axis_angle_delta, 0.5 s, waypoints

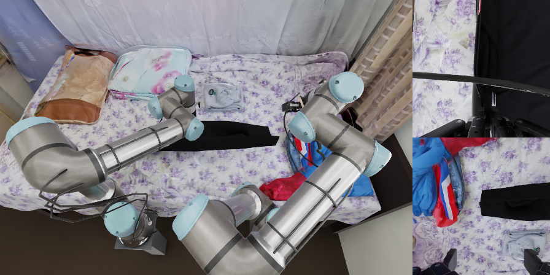R 373 -357 422, 49 0 -87, 0 100 0, 88. L 406 75 194, -7 -1 -100, 99 9 -7, 9. Camera -190 -33 1071, 55 3 -83, 4 -100 -1

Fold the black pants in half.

left position: 3.7 0.4 0.0; rotation: -0.01 1.00 -0.09 3.8; gripper: 0.0
